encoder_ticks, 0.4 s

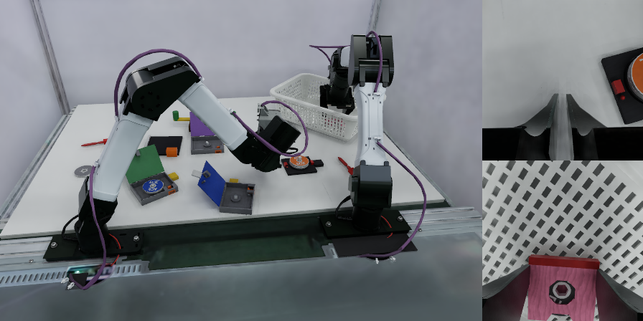R joints -10 133 110 -40 0 0, 516 -405 25, 42 -7 -91, -18 -98 0, 62. L joints -74 121 69 13 -57 -35, 255 -113 44, 91 -17 -37, -19 -98 0, 12. Camera -575 52 607, 82 -9 -56, -11 -99 0
1930,3566,3298,1588,2043,2044,62,1202,3426,2831,2191,1397,1653,12

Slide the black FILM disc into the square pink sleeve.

1929,3562,3295,1584,2036,2045,22,1202,3426,2831,2191,1397,1653,12
